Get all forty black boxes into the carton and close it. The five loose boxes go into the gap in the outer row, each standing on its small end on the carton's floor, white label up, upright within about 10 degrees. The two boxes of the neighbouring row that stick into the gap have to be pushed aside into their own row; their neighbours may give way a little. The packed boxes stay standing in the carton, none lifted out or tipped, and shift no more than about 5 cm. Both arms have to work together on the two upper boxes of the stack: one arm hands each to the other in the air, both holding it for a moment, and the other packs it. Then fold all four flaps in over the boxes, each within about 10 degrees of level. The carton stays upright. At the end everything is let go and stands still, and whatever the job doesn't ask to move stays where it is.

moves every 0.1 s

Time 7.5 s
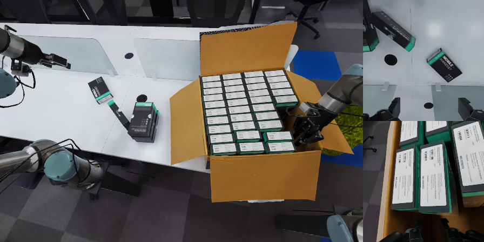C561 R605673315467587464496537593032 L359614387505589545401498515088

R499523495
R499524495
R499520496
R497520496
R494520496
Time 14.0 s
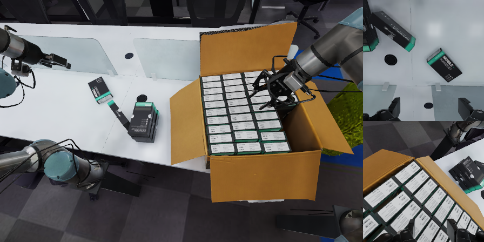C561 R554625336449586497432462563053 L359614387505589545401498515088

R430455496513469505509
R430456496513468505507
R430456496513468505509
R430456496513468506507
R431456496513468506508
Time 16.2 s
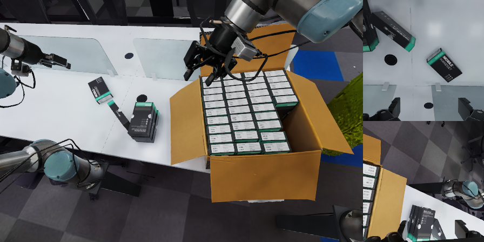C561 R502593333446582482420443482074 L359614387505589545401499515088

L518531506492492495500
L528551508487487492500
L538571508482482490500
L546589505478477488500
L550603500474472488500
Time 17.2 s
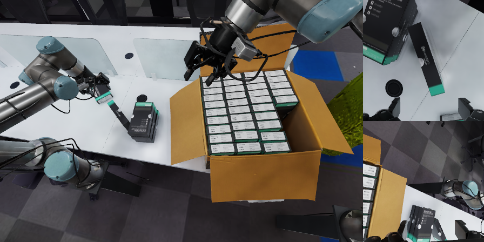C561 R503593333446582482420443482074 L382665386511599506409512461088

L526589464474468500500
L519572467479473501500
L513553474484480502500
L508534482490487502500
L505520489494493501500
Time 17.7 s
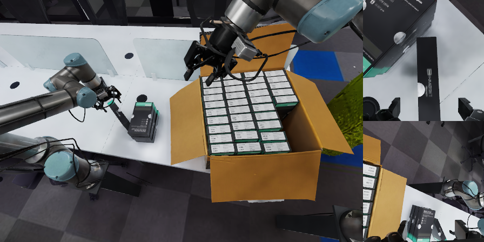C561 R503593333446582482420443482074 L388685377511599489422502438088

L503510494497496501500
L501505497
L501503499
hold
hold
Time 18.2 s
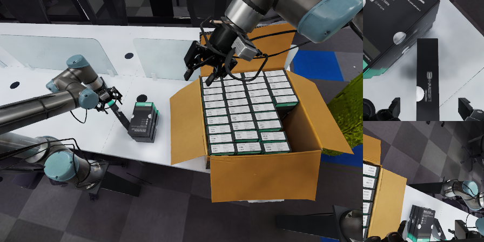C561 R503593333446582482420443482074 L388687376511599487424500435088

hold
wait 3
L501504499500501500494
L502509498500501500494
L503515497500501500487
L503519496500500500487
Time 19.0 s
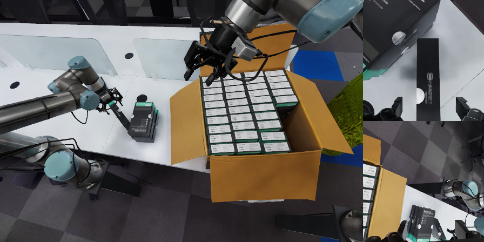C561 R503593333446582482420443482074 L389689376511599487423500436082

L503518497500500500493
L503520497500500500493
L503521497
L503519497
L502519497
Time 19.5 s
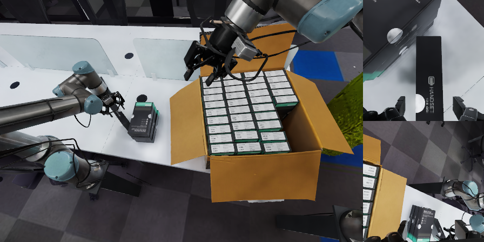C561 R503593333446582482420443482074 L390695375511599487423500436074

L502518497
L502515498
L501513498
L501509499
L501505499
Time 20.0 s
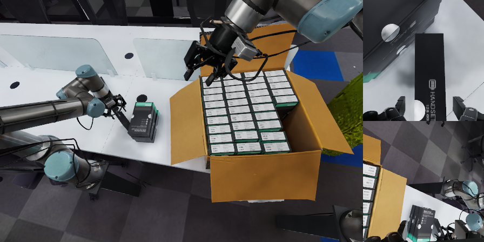C561 R503593333446582482420443482074 L390699374511599487423500436074

L500503499500500500460
L500501500500500500460
L500501500500500500460
hold
L500500500500500500460
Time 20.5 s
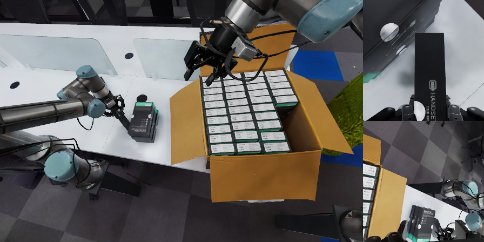C561 R503593333446582482420443482074 L391700374511599487423500436041

L500500500500500500460
L500500500500500500460
L500500500500500500460
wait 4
L500488500
L500477500
L500461500
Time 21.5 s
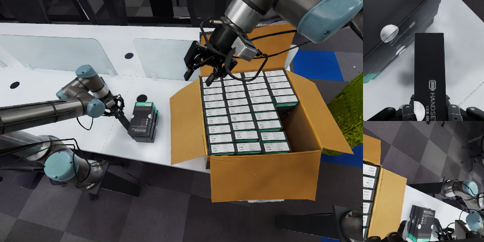C561 R503593333446582482420443482074 L390698374510599486423499436041

L501449501
L500442501
L500437500
L500435501
L500433501500501499490
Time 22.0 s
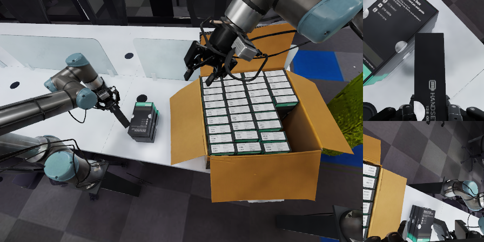C561 R503593333446582482420443482074 L391681374510599486423499436041

L502434505498507496490
L504434509496513493490
L506442514494519491490
L508449518493524489490
L508457520492527488490
